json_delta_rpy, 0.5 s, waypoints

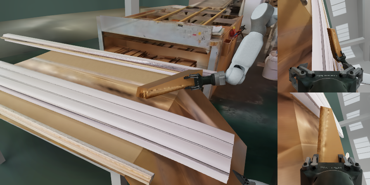R 579 -159 91, 92 30 -26, 33 -20 92, 49. L 221 341 47, 69 -71 -13, -11 -28 95, 102. Camera 261 825 626, 46 -73 -51, -85 -53 0

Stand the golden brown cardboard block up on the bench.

{"right": {"position": {"x": -1.1, "y": -14.4, "z": -17.7}, "rotation": {"roll": -4.9, "pitch": -8.7, "yaw": 7.2}, "grip": 0.12}, "left": {"position": {"x": 15.7, "y": -46.8, "z": -18.3}, "rotation": {"roll": -10.1, "pitch": 4.3, "yaw": -2.6}}}
